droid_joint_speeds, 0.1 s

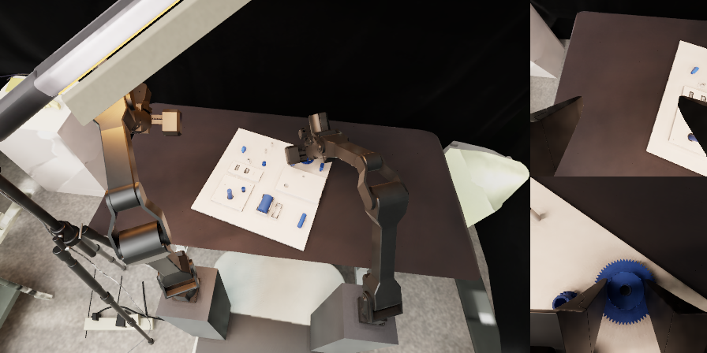R joints 21 125 88 -19 0 0, 501 -61 35, 52 20 -83, 35 -94 -1, 29. L joints 26 84 93 -65 11 16, 335 376 282, 58 6 -82, 11 -99 0, 86. Camera -165 42 848, 56 3 -83, 11 -99 3

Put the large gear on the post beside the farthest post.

[0.16, 0.03, 0.46, -0.45, 0.02, 0.04, 1.00, 0.00, 0.00, 0.00, 0.00, 0.00, 0.00, 0.00]
